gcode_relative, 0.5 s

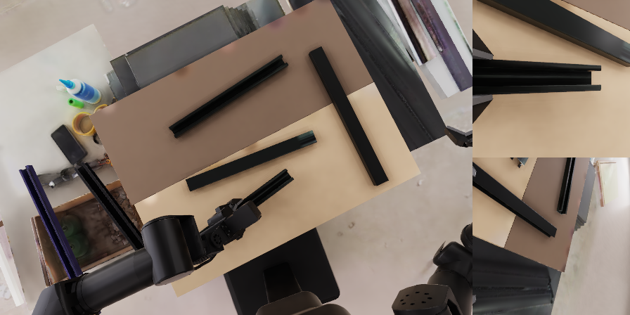R 360 -534 217, 71 41 -58, 50 -87 0, 107. L 293 19 76, 13 -48 -87, -96 -28 1, 37. Camera 396 -24 919, 5 1 -100, -35 -94 -3

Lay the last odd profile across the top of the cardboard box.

T2 G91 G1 X-0.4 Y-0.3 Z29.5 A0.0 B0.0 C0.0 S0.0
